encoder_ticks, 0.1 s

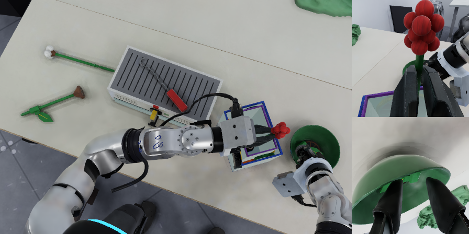R joints -71 -69 78 32 -44 -31 12, 381 -248 42, 54 16 -83, 34 86 39, 26. L joints -66 18 -40 -1 -45 36 4, 339 -135 196, 54 -83 -14, -84 -54 -7, 7. Camera 135 -28 827, 24 11 -96, 44 -90 0
1236,1268,2931,2418,1548,1694,2184,26,1296,2251,1591,2039,1530,2462,2092,7

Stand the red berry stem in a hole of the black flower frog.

1219,1236,2917,2386,1575,1678,2210,27,1296,2251,1591,2038,1530,2463,2092,0
